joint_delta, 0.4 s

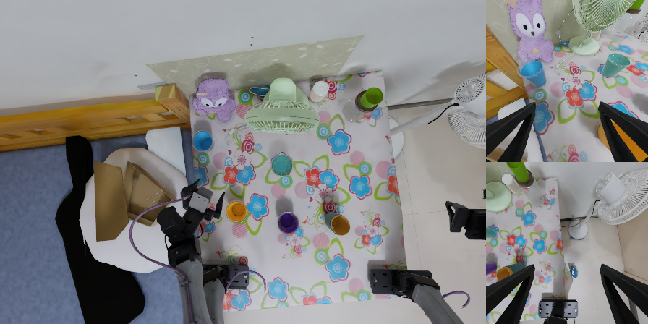R joints -12 73 91 -78 -5 -12, 276 -352 317, 50 -1 -87, 1 -100 2, 90. L joints 26 67 28 -5 42 33, 307 335 139, 77 -37 -52, -43 -90 0, 89. Camera 329 162 1057, 7 7 -99, 1 -100 -7

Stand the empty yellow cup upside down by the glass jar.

L555407472304610675501
